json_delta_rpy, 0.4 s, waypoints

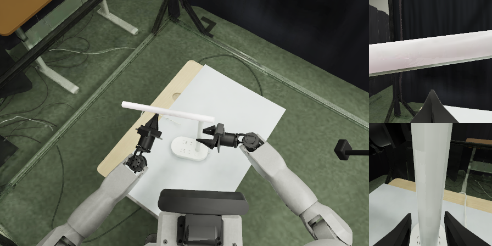R 525 -18 204, 17 97 -15, 98 -17 0, 37. L 573 157 297, 89 -33 31, -34 -94 -1, 0. Camera 27 35 1374, 43 1 -90, 4 -100 1

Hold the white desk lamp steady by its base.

{"right": {"position": {"x": 2.1, "y": 2.7, "z": -3.5}, "rotation": {"roll": -0.2, "pitch": 0.1, "yaw": -0.2}, "grip": 0.00}, "left": {"position": {"x": 0.0, "y": 1.0, "z": 4.3}}}
